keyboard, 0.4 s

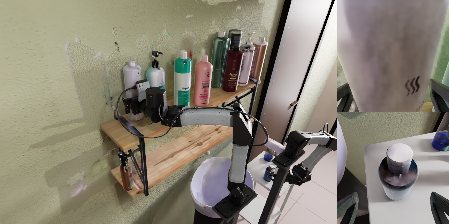R 754 1229 1112, -37 53 76, 90 2 43, 93. L -143 478 868, -56 2 83, 83 -1 56, 98. Camera 1325, 0 54 84, 100 -1 0

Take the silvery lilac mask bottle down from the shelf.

-
